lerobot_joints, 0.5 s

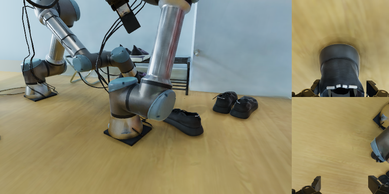R joints -90 -114 95 -52 -67 -132, -214 -621 420, 31 -38 -87, 78 62 0, 87. L joints 1 -55 93 -130 -57 -86, 283 -269 55, 54 -1 -84, 4 100 1, 88. Camera -482 -831 426, 76 53 -38, 57 -82 -1
{"right_j1.pos": -89.9, "right_j2.pos": -113.8, "right_j3.pos": 95.0, "right_j4.pos": -52.0, "right_j5.pos": -67.4, "right_j6.pos": -132.2, "right_grip.pos": 100, "left_j1.pos": 0.5, "left_j2.pos": -55.2, "left_j3.pos": 93.4, "left_j4.pos": -129.7, "left_j5.pos": -57.2, "left_j6.pos": -86.4, "left_grip.pos": 100}

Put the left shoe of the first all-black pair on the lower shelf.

{"right_j1.pos": -89.9, "right_j2.pos": -113.8, "right_j3.pos": 95.0, "right_j4.pos": -52.0, "right_j5.pos": -67.4, "right_j6.pos": -132.2, "right_grip.pos": 100, "left_j1.pos": 0.5, "left_j2.pos": -55.8, "left_j3.pos": 94.2, "left_j4.pos": -130.5, "left_j5.pos": -57.3, "left_j6.pos": -85.4, "left_grip.pos": 100}
